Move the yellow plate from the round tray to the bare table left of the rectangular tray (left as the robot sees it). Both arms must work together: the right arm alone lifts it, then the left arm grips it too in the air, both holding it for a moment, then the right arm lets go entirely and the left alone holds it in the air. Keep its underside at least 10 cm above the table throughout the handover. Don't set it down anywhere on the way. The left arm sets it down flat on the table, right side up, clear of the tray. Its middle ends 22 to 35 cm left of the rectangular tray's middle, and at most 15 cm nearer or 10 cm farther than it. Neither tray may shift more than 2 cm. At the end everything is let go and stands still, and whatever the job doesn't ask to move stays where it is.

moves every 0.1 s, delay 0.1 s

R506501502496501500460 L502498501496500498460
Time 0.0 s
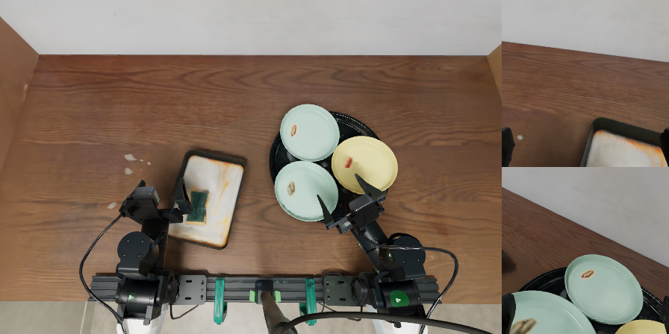C571 R550651294456507590586475544095 L447656299498515599599488504094

R512502505492502501460 L504497501492499496460
R520503508485503502471 L507491502486498493471
R523496509483502502488 L509477504486496489489
R524490511482501503495 L508471506485494487495
R523490511483499503500 L507473506484493486500
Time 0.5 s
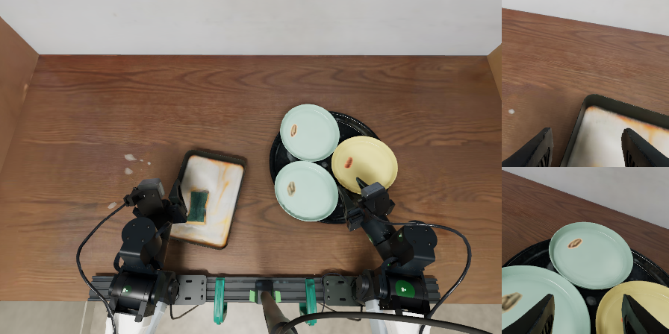C571 R560657298466527590591486539044 L451659299500536593599484506045

R523490512483498502500 L508474507483493486500
R524489514484498501500 L511473508484493485500
R525488516485499500500 L513474509484494485500
R528488517485500500500 L515475509484494484500
R530490518485501499500 L517476509484495484500
